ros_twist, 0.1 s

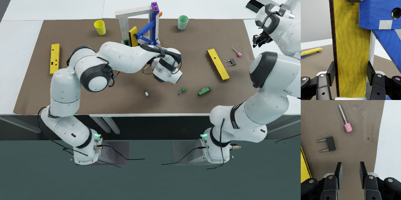R 505 -655 186, 10 0 -100, 8 -100 0, 31. L 506 95 175, 66 75 0, 75 -66 0, 57. Camera -226 3 1034, 40 0 -92, -1 -100 0

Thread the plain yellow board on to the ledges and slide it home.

right_twist: {linear: {x: 0.000, y: 0.000, z: 0.000}, angular: {x: 0.00, y: 0.00, z: 0.00}}
right_gripper: {position: 0.032}
left_twist: {linear: {x: 0.012, y: -0.013, z: -0.001}, angular: {x: 0.00, y: 0.00, z: 0.00}}
left_gripper: {position: 0.017}
